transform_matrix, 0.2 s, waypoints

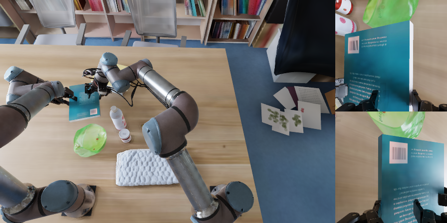R 544 359 111, -12 48 -87, -20 85 49, 55. L 513 483 107, 10 -48 -87, -21 84 -50, 55. Camera -88 -49 1037, 50 -2 -86, 0 -100 2
right matrix: -0.973 -0.198 -0.115 0.544 -0.229 0.846 0.481 0.359 0.002 0.495 -0.869 0.111; gripper: 0.055
left matrix: -0.973 -0.207 0.105 0.513 -0.232 0.844 -0.484 0.483 0.012 -0.495 -0.869 0.107; gripper: 0.055

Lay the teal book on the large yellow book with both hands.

right matrix: -0.973 -0.200 -0.120 0.555 -0.233 0.842 0.487 0.354 0.003 0.501 -0.865 0.114
left matrix: -0.974 -0.199 0.108 0.530 -0.226 0.843 -0.488 0.472 0.006 -0.500 -0.866 0.110
